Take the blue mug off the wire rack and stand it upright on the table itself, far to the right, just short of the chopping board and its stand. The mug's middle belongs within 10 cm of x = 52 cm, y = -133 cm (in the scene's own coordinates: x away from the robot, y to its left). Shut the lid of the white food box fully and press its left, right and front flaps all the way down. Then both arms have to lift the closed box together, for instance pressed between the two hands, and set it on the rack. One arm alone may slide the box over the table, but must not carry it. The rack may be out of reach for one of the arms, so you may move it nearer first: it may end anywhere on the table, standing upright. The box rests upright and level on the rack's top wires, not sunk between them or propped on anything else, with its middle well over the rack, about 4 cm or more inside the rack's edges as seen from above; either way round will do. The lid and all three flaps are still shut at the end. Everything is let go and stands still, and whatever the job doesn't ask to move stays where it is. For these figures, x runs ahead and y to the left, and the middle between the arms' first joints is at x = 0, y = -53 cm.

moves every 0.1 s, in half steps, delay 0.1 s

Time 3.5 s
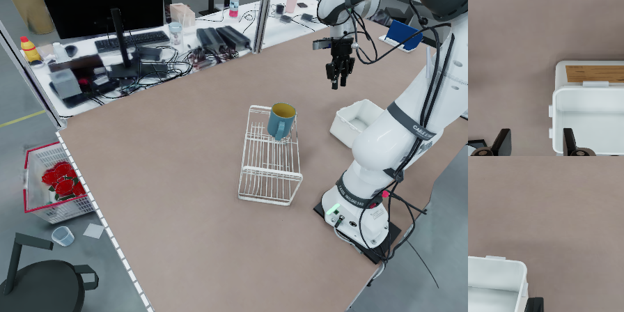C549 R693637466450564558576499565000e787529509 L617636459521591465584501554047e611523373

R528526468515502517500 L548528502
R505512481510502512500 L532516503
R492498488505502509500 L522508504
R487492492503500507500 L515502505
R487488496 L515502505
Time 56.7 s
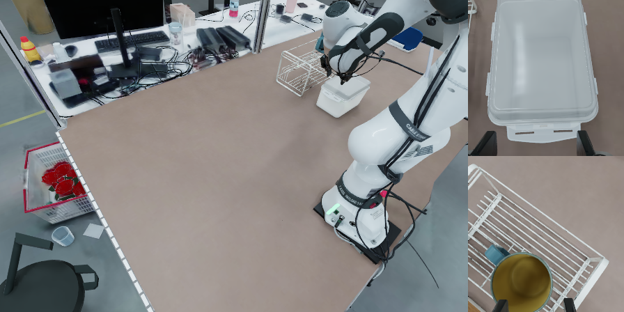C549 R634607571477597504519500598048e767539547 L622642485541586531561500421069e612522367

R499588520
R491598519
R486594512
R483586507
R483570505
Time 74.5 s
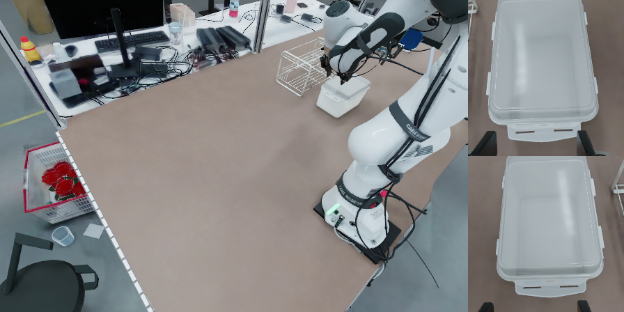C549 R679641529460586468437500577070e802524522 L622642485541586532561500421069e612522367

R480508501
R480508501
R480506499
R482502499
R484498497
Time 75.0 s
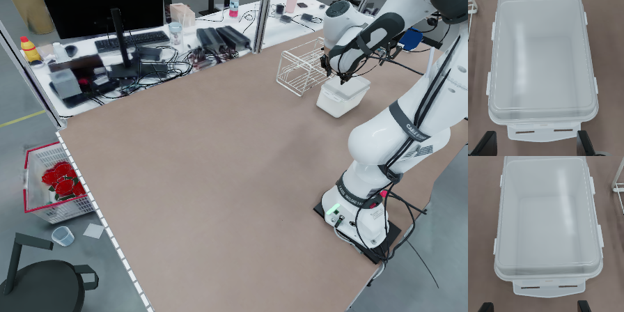C549 R678642529461586468437500577070e800524523 L622642485541586532561500421069e612522367

R490496498
R496496499
hold
R504498501
R504498501
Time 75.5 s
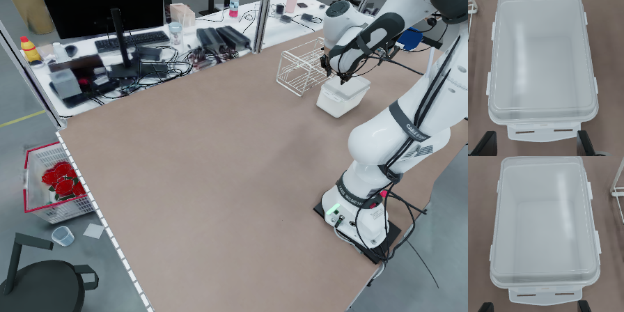C549 R676642529460586467437501577070e798524524 L622642485541586532561500421069e612522368

R504498501
R504498501
R506498501
R506498501
R506498501
R506498501
R506498501
R506498501
R506498501
R504498501
R504498499
R502510498 L502510500
R500520498 L502522500
R492546497502496500500 L506548501500496500500
R484570497 L510572502
R475592494500496500500 L513594504500494500500
R469610493498496500500 L516604503502494500500
R467612492 L512604502
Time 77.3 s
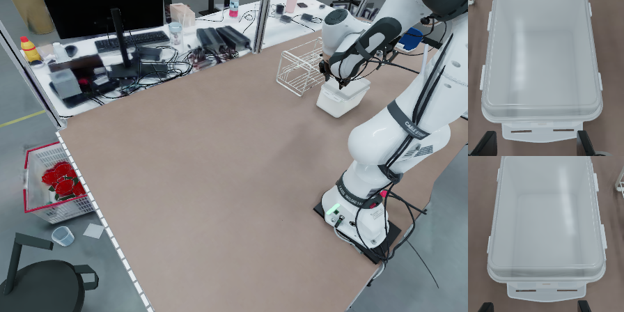C549 R677649529461586468435498576070e794525526 L623650486540586531563499422069e611523373

R465606492 L510598502
R461588489 L509582506
R458574485 L510568514
R455556480 L515552521
R451546476 L518542525
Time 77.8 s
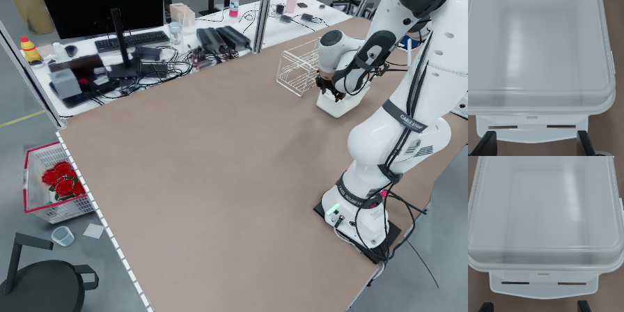C549 R676665528462587467433499575070e782529532 L625665485540586531563498423069e609527385

R454534474 L518532523
R457528477 L517526521
R465522482 L512520514
R470520487 L508516512
R473524489 L509518510
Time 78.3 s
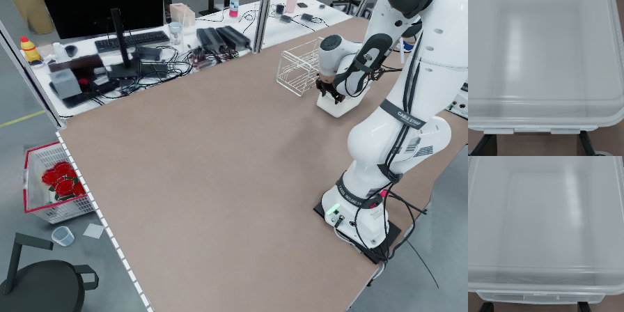C549 R672669526462587467433499574070e776532534 L627669488540586531564498423069e608529391

R473528489 L509522510
R474540487 L509534510
R472550487 L511546508
R472558487 L511554508
R470562487 L509558508
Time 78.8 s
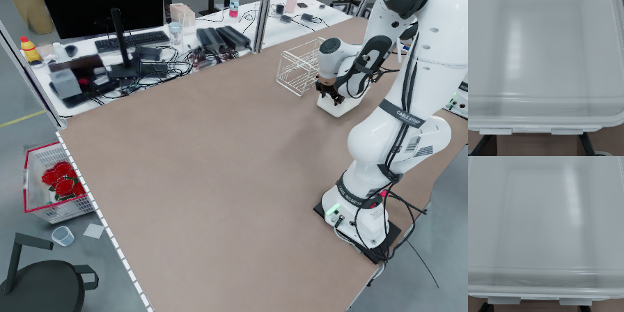C549 R672672525462587467433499574070e774533536 L628672488540586532564499423070e608531393

R470552487 L505550509
R468540486 L504538511
R463522482 L510522516
R455510476 L517508519
R450500469 L528498525
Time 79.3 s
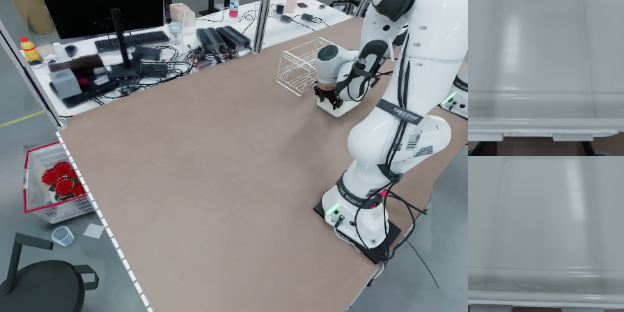C549 R671678525463587467433499574070e769537538 L629679490540586531564498423070e606534399

R444496460 L538494529
R443494456494500501500 L541492531
R437492451494498501500 L547490534
R436492445491496503500 L551488537
R433490440491496503500 L556486542
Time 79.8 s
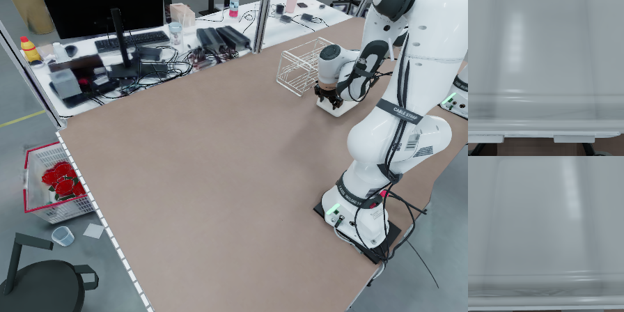C549 R670678526462588470435498576070e768537538 L629679490538587532565500424070e607534400

R430488435491496503500 L559484545
R430488433491496503500 L561484545503504496500
R427486429489498504500 L565482546503504494500
R424484424489498504500 L571480548505504495500
R424484424489498504500 L571480548505504493500
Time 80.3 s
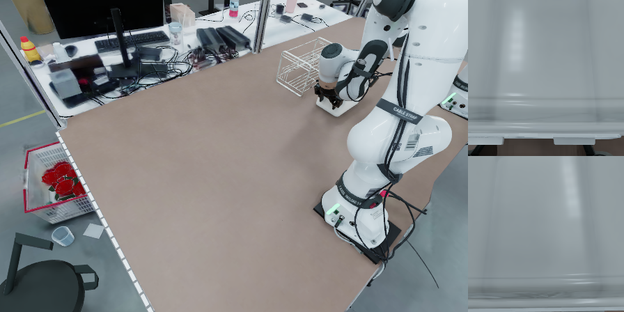C549 R670678526463588471435498576070e768537537 L628679491536588531565500424070e607534400

R424484424487498504500 L571480548505504493500
R426484425487498506500 L571480548505504493500
R426482425487498506500 L571480548505504493500
R426482425487498506500 L571480548505504493500
R426482425487496506500 L571480547505504493500
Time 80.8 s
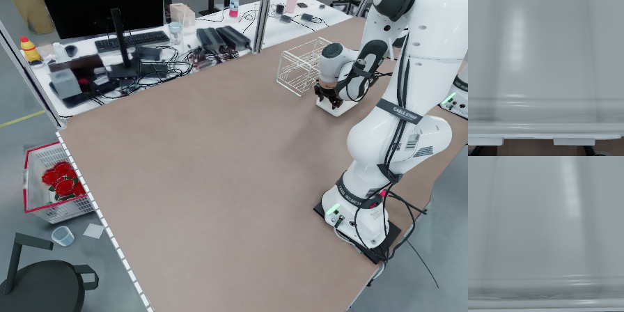C549 R669679526463589471435498576070e768537537 L628679491536588531565500424070e607534400

R426482425487496506500 L571480547506504491500
R426482425487496506500 L571480547506504491500
R426480425487496506500 L571476547506504491500
R426476425487496506500 L571472547506504491500
R426464425487496506500 L571462547506504491500
R426454425487496506500 L571450547506504491500
R426432423487496506500 L571430547506504491500
R426410423487496506500 L573408547506504491500
R428382421487496506500 L576376545508504489500
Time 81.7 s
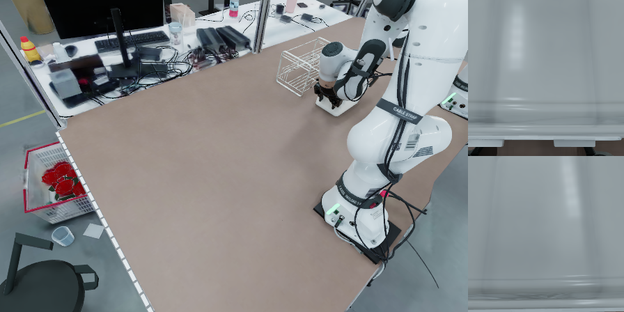C549 R669678527464589472435497576070e769536537 L628678491535589530565500424070e607534399

R433358416485496506500 L578352540508504487500
R438338408485496506500 L584330532508504487500
R441328405485496506500 L588318529508504487500
R446326402485496506500 L591314526508504487500
R446328402487496506500 L593314526508504487500
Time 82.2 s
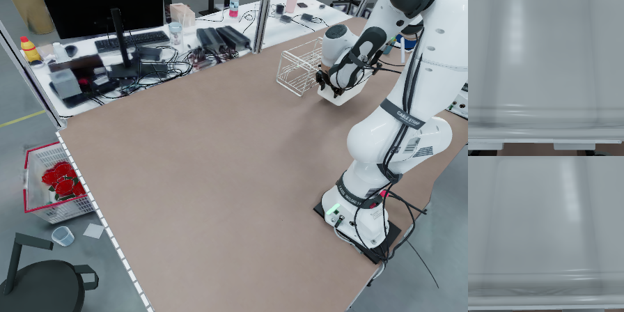C549 R667661529463588471435497576070e779531533 L625663493534589530565501424070e609528388

R445332404487498504500 L593316528508504489500
R445336406487498504500 L592320530508504489500
R437348418487498504500 L584332543508502489500
R426360431489496504500 L576340555508502487500
R408382458489498504500 L557362583510502488500
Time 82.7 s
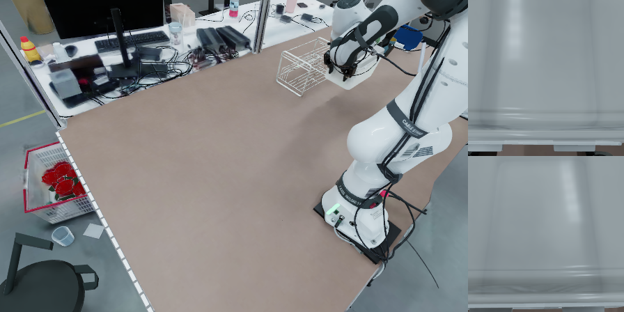C549 R668638528463588471435498576070e793525527 L626640492534589529565500424070e612523373

R394404482489498504500 L543382607510502488500
R379430508489498504500 L528408633510500488500
R370452527487498504500 L517430651508500487500
R359476541488498502500 L509454666506500487500
R351492552488498502500 L501470677506500487500
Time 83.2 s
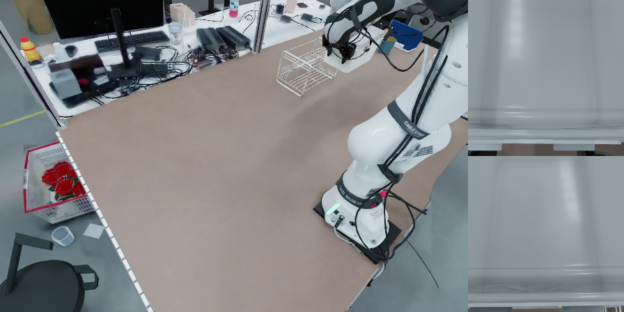C549 R661624538462588471435497576070e793525529 L620627503534589531565502424070e610523373

R349504556488498502500 L498480680506500487500
R348508558489498502500 L498484680506498487500
R354510548489498504500 L504486671506498487500
R360510539489498504500 L511486662506498487500
R373512521489498504500 L524486644506498487500
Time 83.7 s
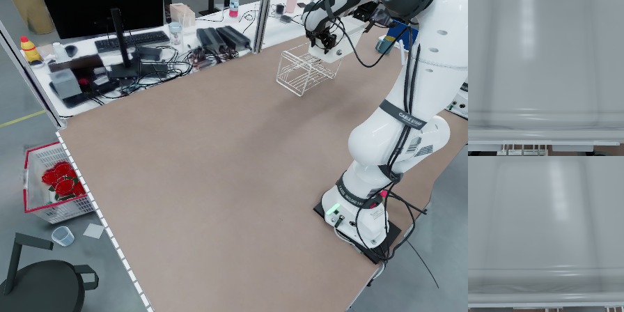C549 R648626559463588471435498576070e780531539 L607628523534589530565502424070e603530391

R383512507489498504500 L535486628506498487500
R397508485489498504500 L547482607509498485500
R406504470489498506500 L557478593509498485500
R416498455489498506500 L566472576509498485500
R422494444489498506500 L574466567510498488500
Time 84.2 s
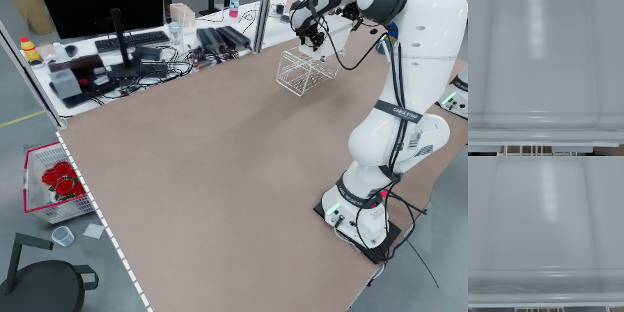C549 R641630570463588471435498576070e772536546 L599632534534589529565500424070e599537402

R427490439489498506500 L577462562510498488500
R429490437489498506500 L579460560510498488500
R429490437487498506500 L581462560510498488500
R429490437487498504500 L581462558510498488500
R432490436487498504500 L581462558510498488500
R432492436489498504500 L581462558510498488500
R432492436489498506500 L581462558510498488500
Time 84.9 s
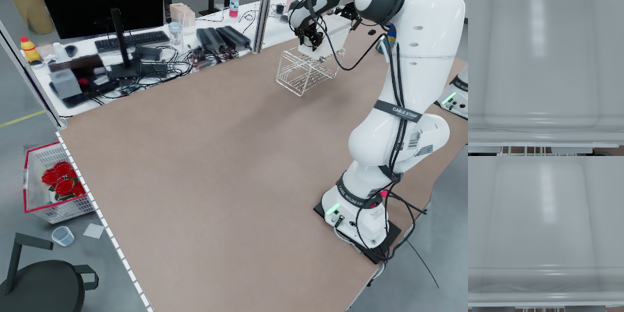C549 R640630571463588471435498576070e771537547 L599633535534589529565500424070e598538403

R432494436489498506500 L581462558510498488500
R432494436489498506500 L581462558510498488500
R432498436489498506500 L581464558510498488500
R431500438489498506500 L581468560510498488500
R431510440489498506500 L581474562510498488500
R431518442489498506500 L580480564510498488500
R430528444489498506500 L580486566510498488500
R430532446489498506500 L580490568510498488500
R430526446489498506500 L577484570512498488500
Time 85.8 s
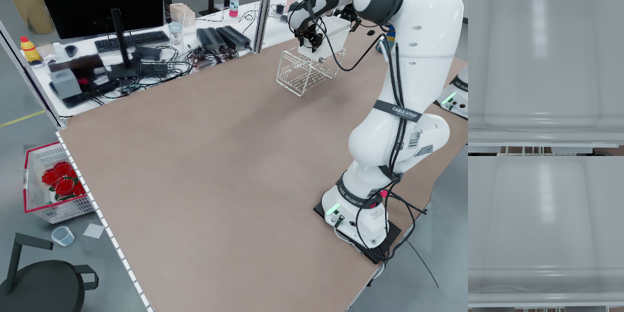C549 R640632570464588470435499576070e770538548 L599635535534590528565499424070e598538404

R428522445490498509500 L577482570514498488500
R428516445490498509500 L577478570514500488500
R428514445490498509500 L578476568514500488500
R428514443490498509500 L578478568514500488500
R429514441490498511500 L578482566514500488500
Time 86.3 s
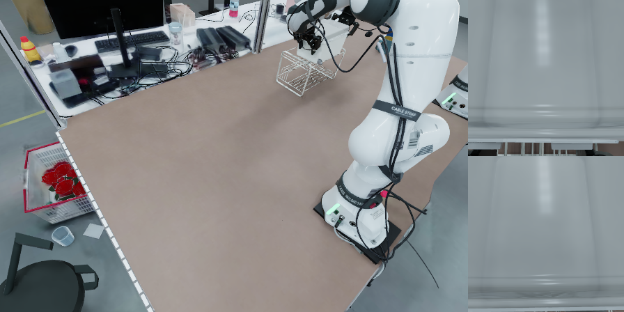C549 R640637571465589470435500576070e768539549 L599637536534590528565498424070e597540406

R429512441490498511500 L578484566514500488500
R429512439490498511500 L578486564514500488500
R431512440490500509500 L580486564514500488500
R431512438488500508500 L581484562514500488500
R431512438488500508500 L581484562514500488500
R431512438488500508500 L581484562514500488500
R431512438488500508500 L581484562514500488500
R431512438488500508500 L581484562514500488500
R431512438488500508500 L581484562514500488500
R431512438488500508500 L581484562514500488500
R435512442488500508500 L575486559514500488500
R440512445488500508500 L570488554514500488500
R453510456488500508500 L557492544514500488500
R463510465488500508500 L543496534514500488500
R479508480488500508500 L525500520514500488500
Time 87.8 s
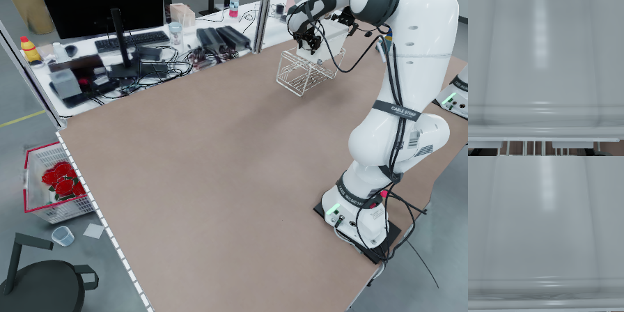C549 R640638572465589470434499575070e768540549 L599637536534590528565499424070e597540406

R495506493488500508500 L507504505512500488500
R509504506491500507500 L491502490512500490500
R525500520493500505500 L475500478510500491500
R537486533493502503500 L465484466509502495500
R547472536493502503500 L463466455507502495500
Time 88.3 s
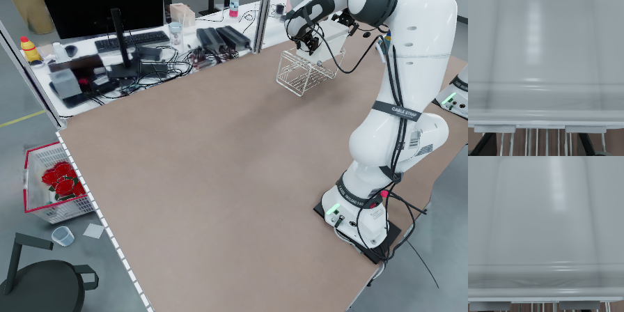C549 R641637573463587468434499575070e770539550 L596638536537588531566499425070e596539405

R548444530494502501500 L471432453507502495500
R547422524494500501500 L482406450505504495500
R538396515 L492378452505504495500
R531380509 L497362457505504495500
R523366506 L500350464
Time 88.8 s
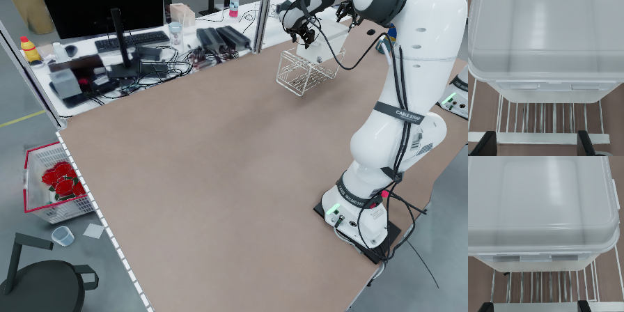C549 R648624580461586468434498575070e777535549 L588626531537587533566500425070e595535399

R515356507494502499500 L499342469
R511366510494504497500 L500352478
R508380513495504495500 L497368481
R505416517497504495500 L496402487
R503446521497504493500 L496430489
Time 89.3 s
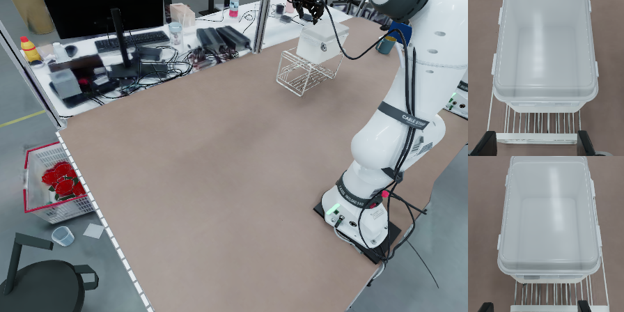C549 R651597579459585466433498574070e784530545 L588599527539586534566500425070e597530390

R500482522499504492500 L497462491
R501502520499504492500 L499482494
R501512520499504492500 L499492494
R501516520499504492500 L499496494
R501516520499504492500 L499496494
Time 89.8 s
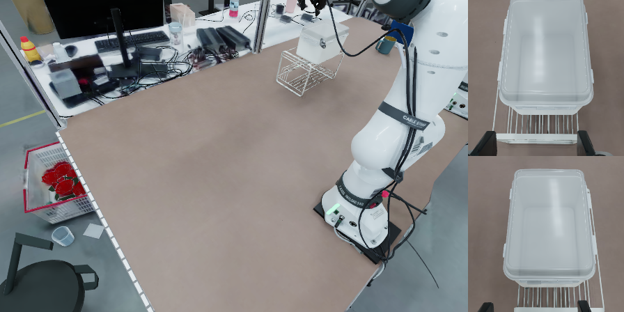C549 R651590579459584465433498574070e784530545 L587593527539586534566500425070e598530389

R501516520499504492500 L499496494
R497512518499502494500 L501494494
R492510513 L501494496
R491506507 L501496496
R491502503
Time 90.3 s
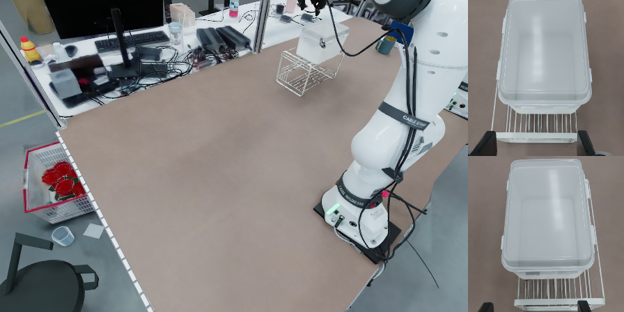C549 R652592582461586466434500575070e784531546 L587593527539586533566500425070e598530389

R496500499
R500496498
R503496496
R503498496
R504500499
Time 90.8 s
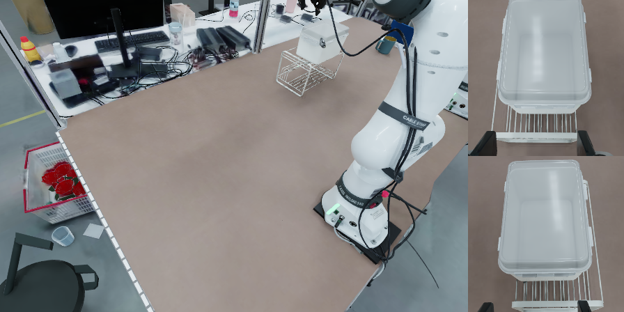C549 R651592582462586465434501575070e782531547 L587592527539586534566500425070e598530389

R504500499
R504500499
R504500499
R504500499
R504500499
R504500499
R504500499
R504500499
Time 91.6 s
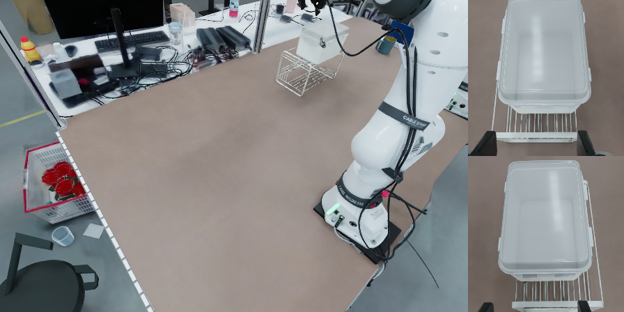C549 R651592582462586465434501575070e782531547 L587592526539586533565500424070e598529389

R504500499
R504500499
R504500499
R504502499
R504502499
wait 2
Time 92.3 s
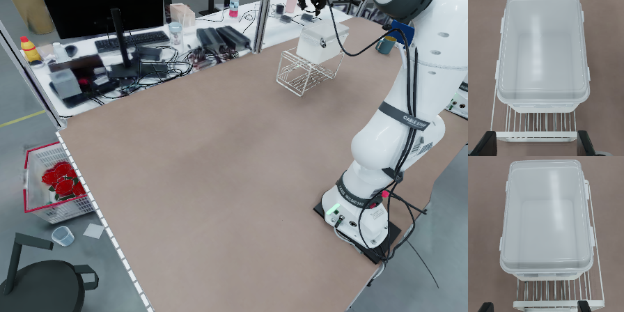C549 R652592581462586466434501575070e783531547 L587592526539586533565500424070e598529389

hold
hold
R497500504
hold
hold
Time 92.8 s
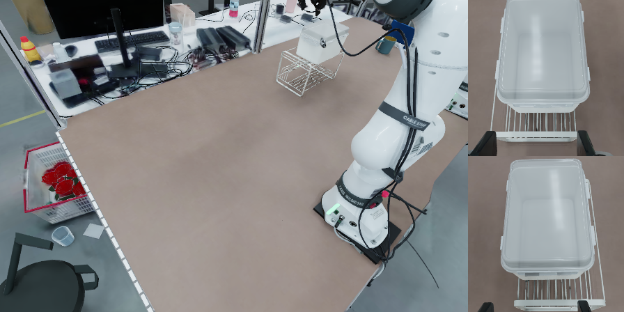C549 R652592581462586466434501575070e783531547 L587592526539586533565500424070e598529389

hold
hold
hold
hold
hold
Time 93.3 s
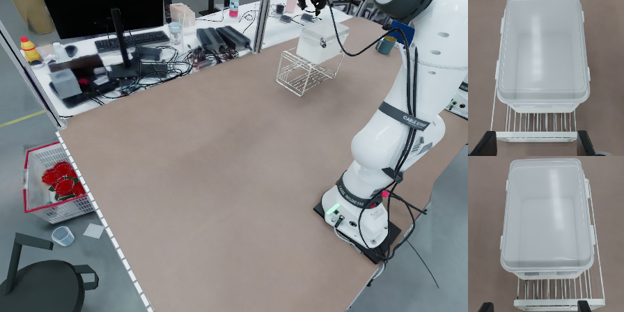C549 R652592582462586466434501575070e783531547 L587592526539586533565500424070e598529389

hold
hold
hold
hold
hold
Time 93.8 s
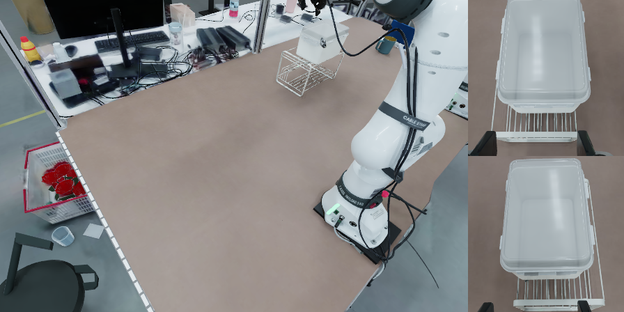C549 R652592582462586466434501575070e783531547 L587592526539586533565500424070e598529389

done
